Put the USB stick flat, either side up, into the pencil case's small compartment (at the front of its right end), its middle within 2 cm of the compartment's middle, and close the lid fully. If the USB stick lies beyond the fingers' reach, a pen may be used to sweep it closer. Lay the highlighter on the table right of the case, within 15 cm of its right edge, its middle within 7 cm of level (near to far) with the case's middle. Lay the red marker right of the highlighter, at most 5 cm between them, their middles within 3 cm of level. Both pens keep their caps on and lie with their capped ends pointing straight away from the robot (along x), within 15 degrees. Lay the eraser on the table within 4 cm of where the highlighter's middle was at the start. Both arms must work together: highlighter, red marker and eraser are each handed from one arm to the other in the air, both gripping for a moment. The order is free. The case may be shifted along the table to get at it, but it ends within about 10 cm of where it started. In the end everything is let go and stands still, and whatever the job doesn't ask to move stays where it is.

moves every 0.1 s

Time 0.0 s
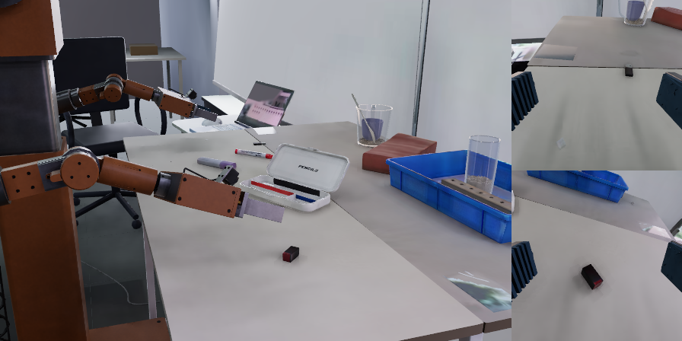C518 R506582443589536528538473412088e373563381 L467582634589537527530498404088e330576594

L509506498499501502500e510503503
R502502498 L532520492497503507500e538509509
R502502498 L556528487497505512500e567512517
L570527483497507515500e586508523
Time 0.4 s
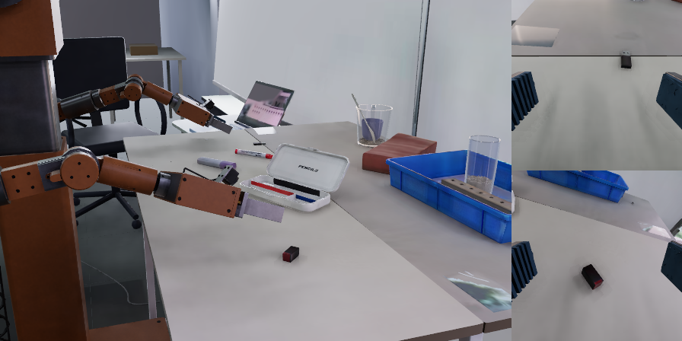C518 R506582443589536528538473412088e373562382 L482592632583551520525498403088e346578599

L571516482499508515500e591500524
L559504486500508513500e579493520
L538498492501505508500e552492513
L516498496501502503500e520496505
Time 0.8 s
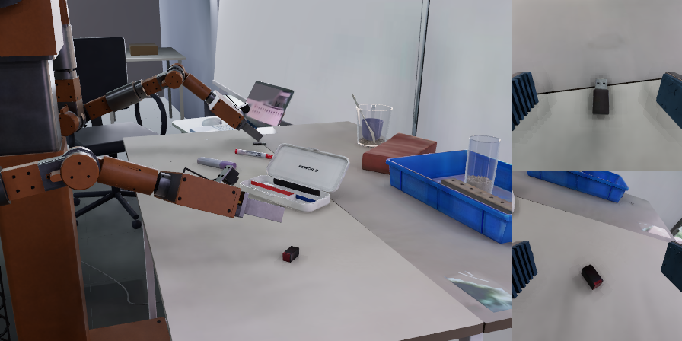C518 R506582443589536528538473412088e373563382 L502595628576564513517501401088e373577607

L505499497
L502500498
L502500498
L502501498
L501500498
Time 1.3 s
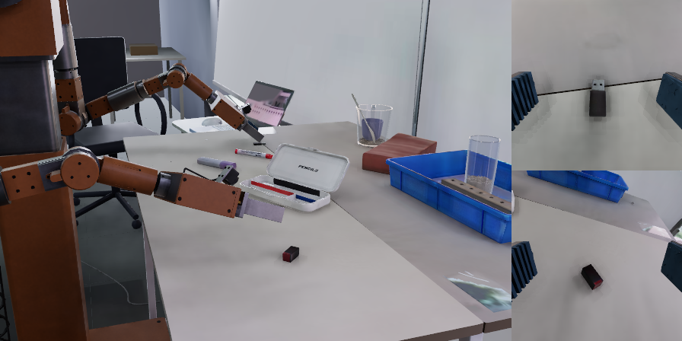C518 R507582443589536528538473412088e373563382 L502595627575565513516501401088e374577607

hold
hold
hold
L501502500500500500460
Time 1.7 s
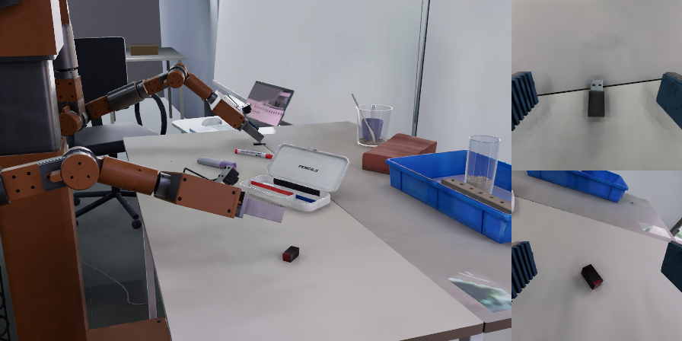C518 R507582443589536528538473412088e373563382 L502595627575565513516501401083e374577607

L501504500500500500460
L501504500500500500460
L501504500500501500466
L500503500500501500478
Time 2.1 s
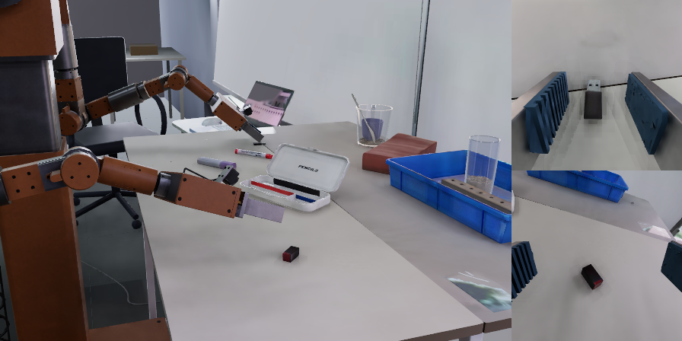C518 R507582443589536528538473412088e373563382 L503597626576564512515500401039e374577607

L500502500500500500491
L501503500
L501504500
L501504500500501500500
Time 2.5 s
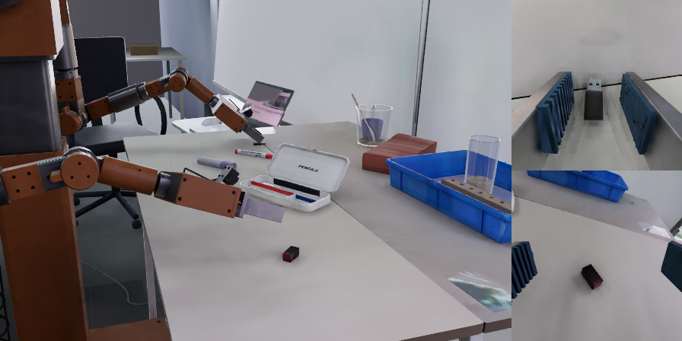C518 R507582443589536528538473412088e373563382 L504598626576564511515500401034e374577608

L500503500
L500503500
L500504500
L500504500
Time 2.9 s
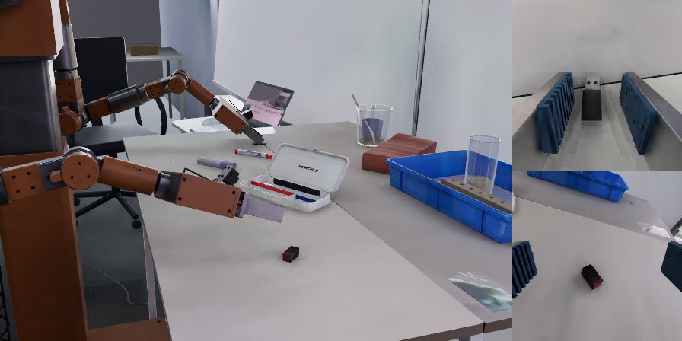C518 R507582443589536528538473412088e373563382 L504599626576564511514500401033e374577608

L500504500
L500503500
L500503501
L500503500
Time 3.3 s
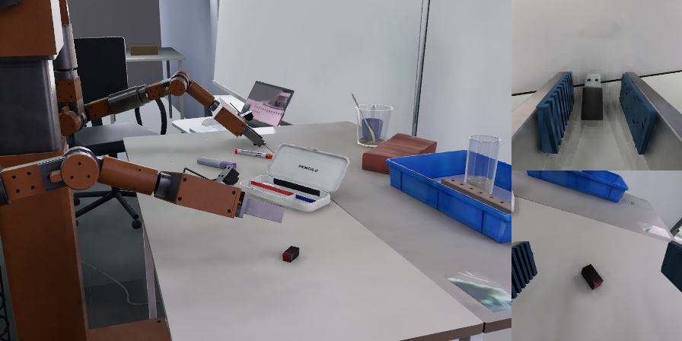C518 R507582443589536528538473412088e373563382 L504600627576564511514500401033e373577608

L500504500
L500505500
L499504500
L500500500
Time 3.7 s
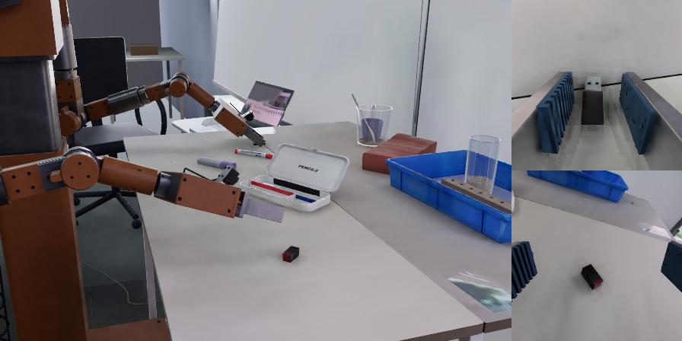C518 R507582443589536528538473412088e373563382 L505600627577563511514500401033e373577608

hold
hold
L499500500
L499499500
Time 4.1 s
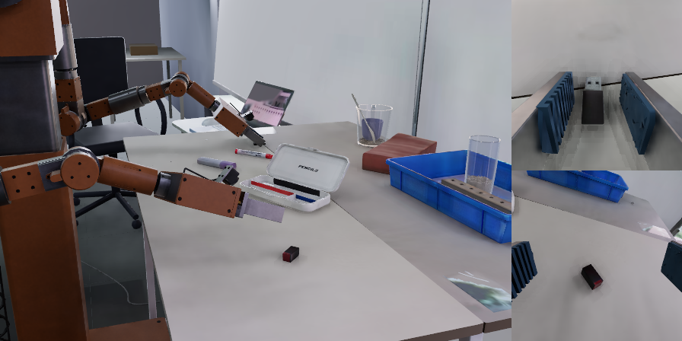C518 R507582443589536528538473412088e373563382 L504600627576564511514500401033e374577608

hold
hold
hold
L499500500500500500475
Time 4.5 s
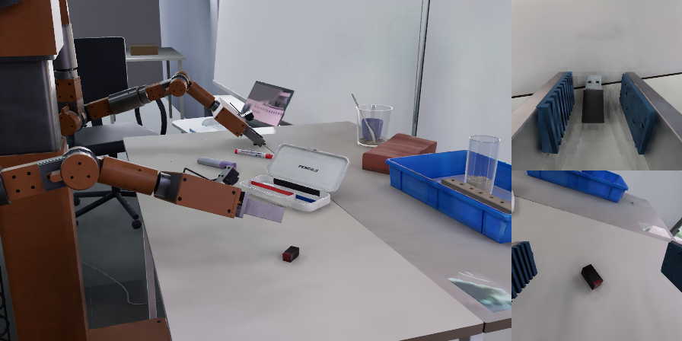C518 R507582443589536528538473412088e373563382 L504600627576564511514500401029e374577608

L500500499500500500475
L500500500500500500484
L500499500500500499494
L500499500500500500494
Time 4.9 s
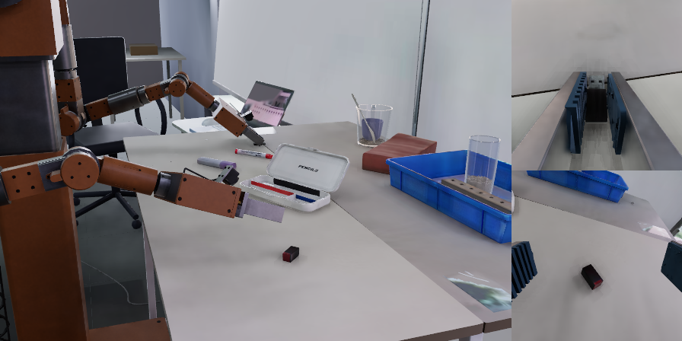C518 R507582443589536528538473412088e373563382 L504600627576564511514500401014e373577608

L500500500500500500495
L501487494
L501476488500502500490
L504469473500505500490
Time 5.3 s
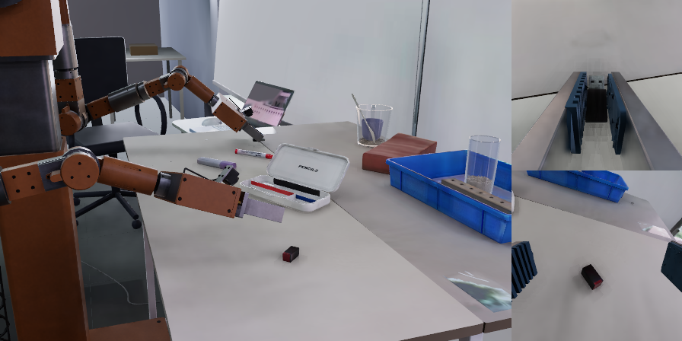C518 R507582443589536528538473412088e373563382 L504595623575565510512501401014e376577607

L506465461500507499490
L507465456499507499490
L507465457499507499490
L507465457500508499490
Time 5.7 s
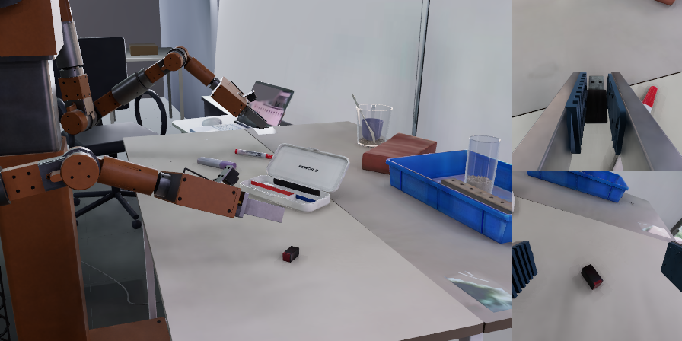C518 R507582443589536528538473412088e373563382 L507581604576565501501500400014e384575602

L507465457500508499490
L507465456500507499490
L507464456500507499490
L507464456499508499490
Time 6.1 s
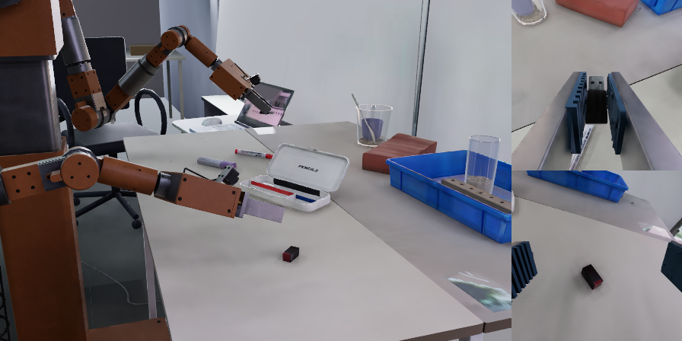C518 R507582443589536528538473412088e373563382 L509567585576565492489500401014e395572597

L507464456500508499490
L505470464500506499490
L504476471499505499490
L503487485
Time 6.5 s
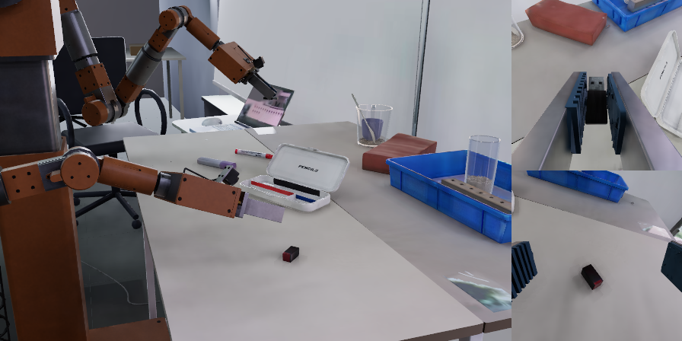C518 R507582443589536528538473412088e373563382 L512555571575564485481500402014e405567591

L502496497
hold
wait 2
L502501494500501500490e502499499
L508508478501506500490e503498496
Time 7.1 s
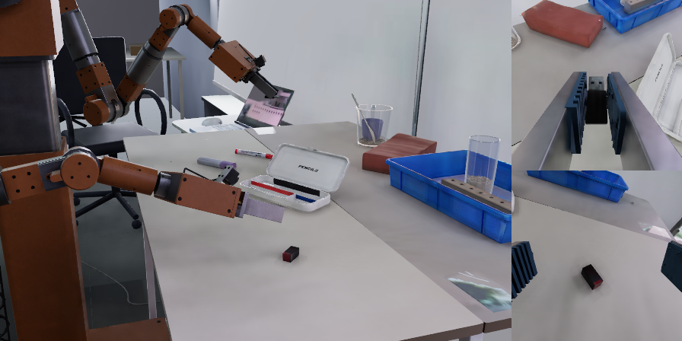C518 R507582443589536528538473412088e373563382 L513556568575564483478500402014e406567590

L515518459502511500490e504497492
L517527442502514501490e506496489
L516533430501517501490e507495487
L513538425500518501490e507494485
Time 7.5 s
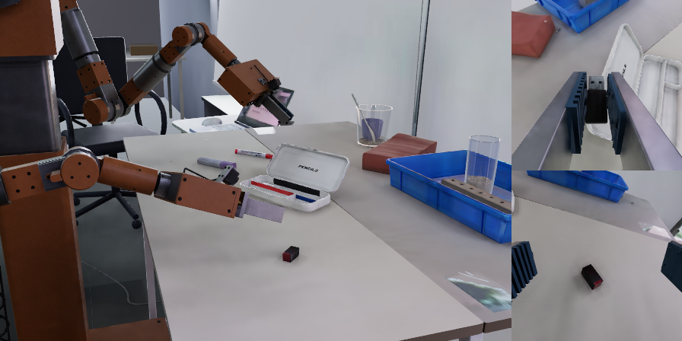C518 R507582443589536528538473412088e373563382 L521568542569565468456502410014e408565586

L508541424500517501490e507494484
L503542428500516501490e507494485
L499539436499514501490e506494486
L496533448499511501490e505495488
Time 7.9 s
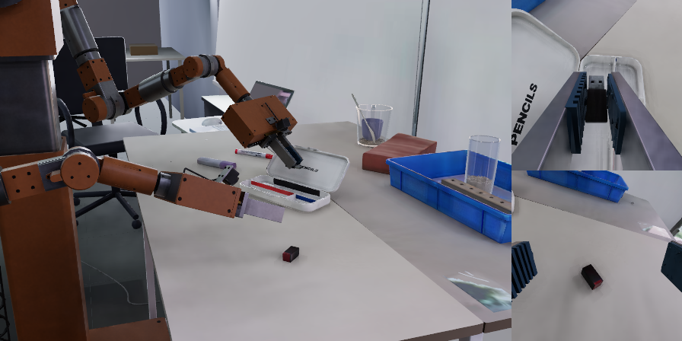C518 R507582443589536528538473412088e373563382 L522585512559565452437500422014e411563580

L495526463500508500490e503496491
L497516479500504500490e501498495
L499505493e501499498
hold
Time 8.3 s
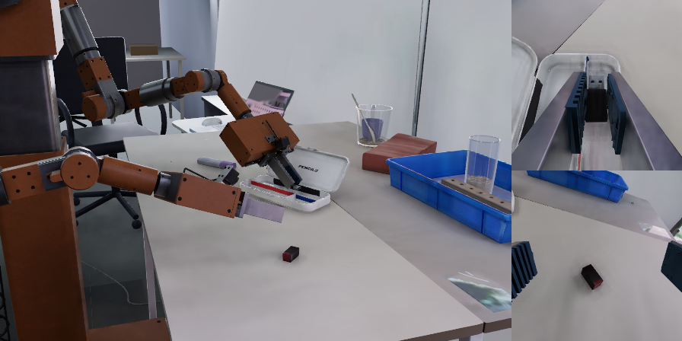C518 R507582443589536528538473412088e373563382 L521591504556565449433500426014e412562578

hold
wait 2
L502501497
L504503495
L504503495
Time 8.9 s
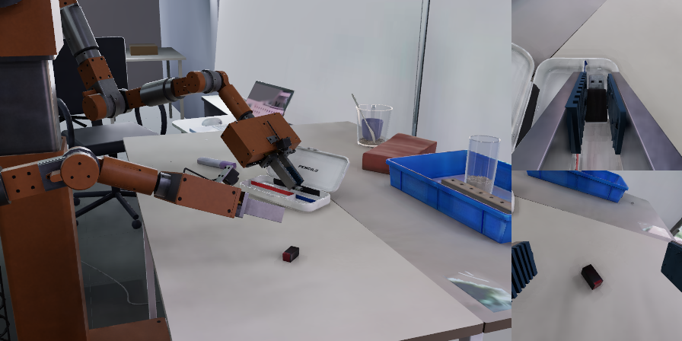C518 R507582443589536528538473412088e373563382 L522591503556565448432500426014e413561577

L504502495
L504502496e506496503
L504502496e507496505
L503501497
